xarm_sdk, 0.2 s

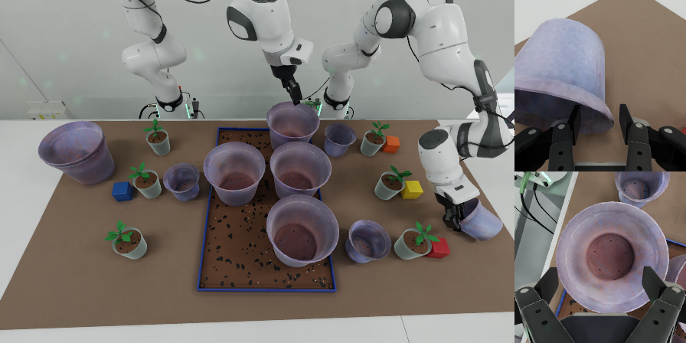R 303 112 264, -16 32 -93, 95 29 -6, 88. L 689 643 50, 41 51 -75, 77 -64 -1, 44. Camera 1003 -44 802, -58 4 -81, 4 100 2
right.set_servo_cartesian([303.2, 111.7, 263.7, -176.1, -20.5, 105.8])
right.set_gripper_position(850)
left.set_servo_cartesian([688.8, 643.2, 49.7, -178.9, -41.2, 49.4])
left.set_gripper_position(432)

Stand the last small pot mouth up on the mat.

left.set_servo_cartesian([687.8, 642.8, 51.4, -178.7, -41.2, 49.4])
left.set_gripper_position(427)
